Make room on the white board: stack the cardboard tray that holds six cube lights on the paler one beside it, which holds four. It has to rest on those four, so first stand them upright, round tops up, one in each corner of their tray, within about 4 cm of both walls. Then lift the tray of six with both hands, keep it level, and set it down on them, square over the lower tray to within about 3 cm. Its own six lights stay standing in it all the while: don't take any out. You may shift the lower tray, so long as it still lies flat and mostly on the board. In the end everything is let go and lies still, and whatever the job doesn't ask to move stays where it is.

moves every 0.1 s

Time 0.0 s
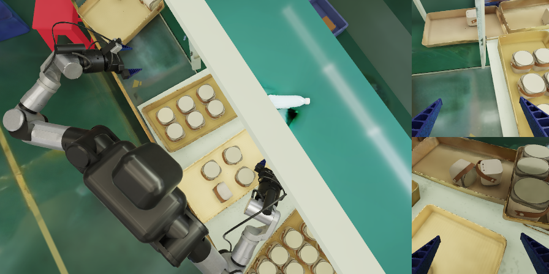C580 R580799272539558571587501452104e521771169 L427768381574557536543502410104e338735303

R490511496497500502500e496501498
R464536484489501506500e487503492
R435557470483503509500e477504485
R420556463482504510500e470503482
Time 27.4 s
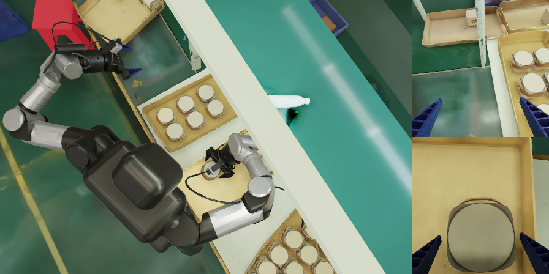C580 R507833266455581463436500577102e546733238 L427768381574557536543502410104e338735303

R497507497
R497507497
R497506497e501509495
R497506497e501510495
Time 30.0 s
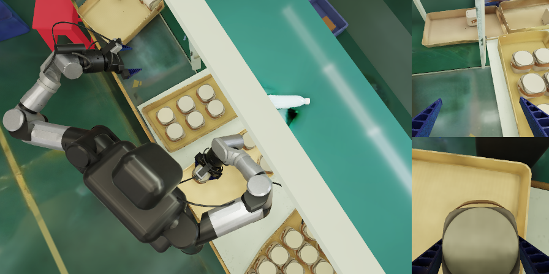C580 R491830259463582457425501567084e545731241 L427768381574557536543502410104e338735303

R442511465500482502490e483510526
R461505474500487502490e488507518
R485501488500494501490e494503508
R498500498
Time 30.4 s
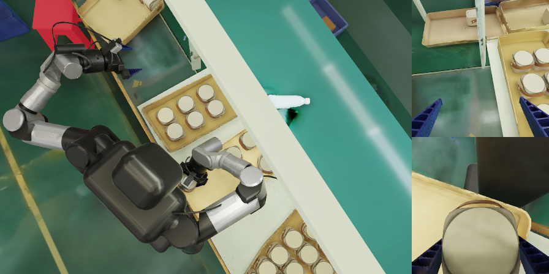C580 R478832250468581452417500555084e541733247 L427768381574557536543502410104e338735303

hold
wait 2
R500503500
R499506500
R499507500
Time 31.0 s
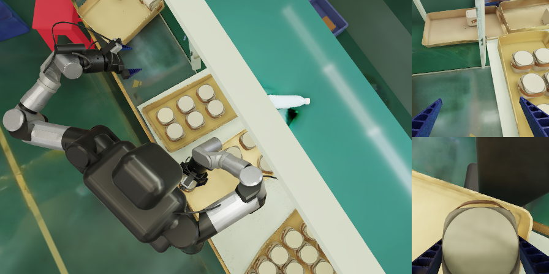C580 R478833250468581452416500555084e541734247 L427768381574557536543502410104e338735303

R499507500e501516495
R500507500e501518493
R498504500
R499502501
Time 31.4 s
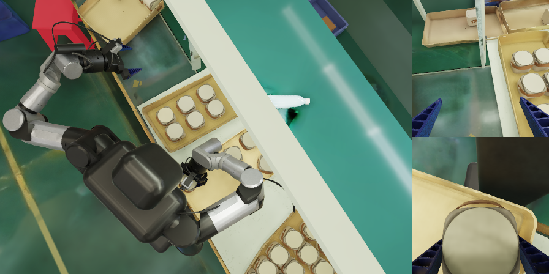C580 R478836250468581451416500555084e541739246 L427768381574557536543502410104e338735303

hold
hold
hold
R499500501499500500514
R500500501499500500511
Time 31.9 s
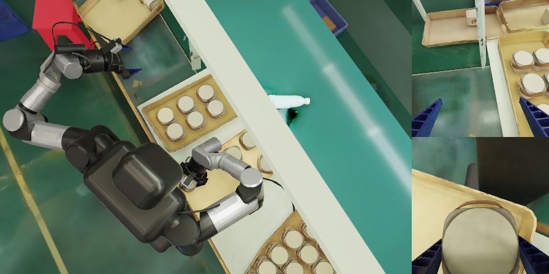C580 R478836250468581451416500555089e541739246 L427768381574557536543502410104e338735303

R500500500500500500508
hold
hold
hold
R501476500
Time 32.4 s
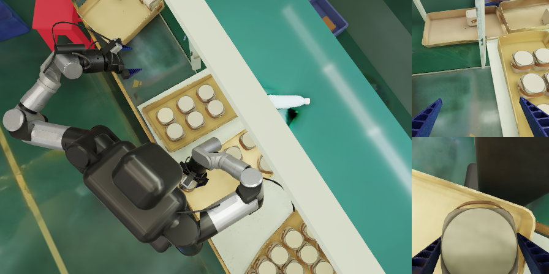C580 R478834250468581451417500555093e541738246 L427768381574557536543502410104e338735303

R501452500
R500467503
R499491501
hold
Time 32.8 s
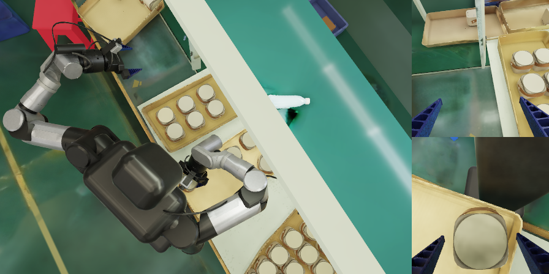C580 R478824250468581451416500555093e543731245 L427768381574557536543502410104e338735303

hold
hold
R500500501500501500500e501501498
R498501505501505500500e503503495
R496502510502510501500e505506491
